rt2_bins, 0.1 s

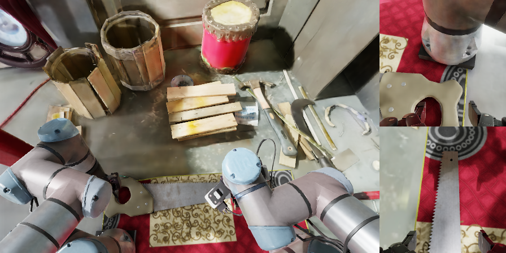R 202 -110 81, 2 -10 -99, -99 -13 0, 88. L 174 323 84, -39 -10 -91, -23 97 0, 62. Camera 93 21 779, 44 2 -90, -1 -100 -2

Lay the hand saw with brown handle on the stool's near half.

0 128 129 122 128 128 128 0 129 129 122 128 128 127 74
